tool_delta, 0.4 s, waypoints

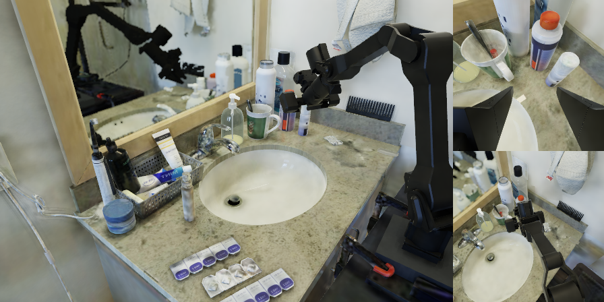R 238 389 931, -20 72 66, 96 -1 30, 60. Camera 524, -1 51 86, 100 1 0

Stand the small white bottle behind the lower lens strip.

R503559507491500510501
